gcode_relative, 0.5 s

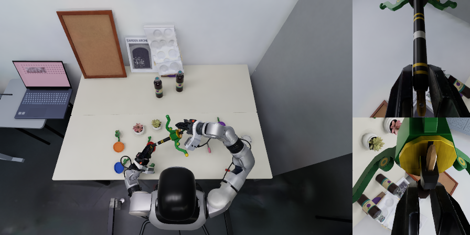R 305 9 313, 33 76 -56, -10 61 78, 12. L 242 135 203, 63 -56 54, 12 -62 -78, 15. Camera -9 14 1030, 44 1 -90, 3 -100 1

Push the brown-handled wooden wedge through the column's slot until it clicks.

T1 G91 G1 X-0.8 Y-1.7 Z-0.5 A-0.4 B0.0 C0.2 S37.0
T2 G91 G1 X-0.5 Y-1.0 Z0.7 A0.0 B0.0 C0.0 S0.0
